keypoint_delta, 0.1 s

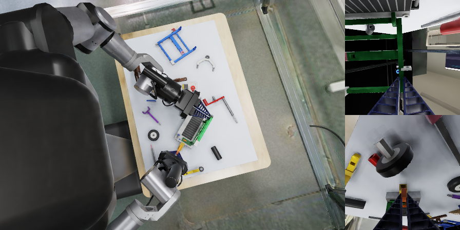R 20 952 -7, 17 94 30, -86 -1 51, 10. L 144 865 141, 83 28 -49, 51 -1 86, 9. Camera 995, 0 99 17, 100 0 0

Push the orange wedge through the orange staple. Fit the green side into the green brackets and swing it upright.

R501502500492499505508499495 L500500500495500492504500507
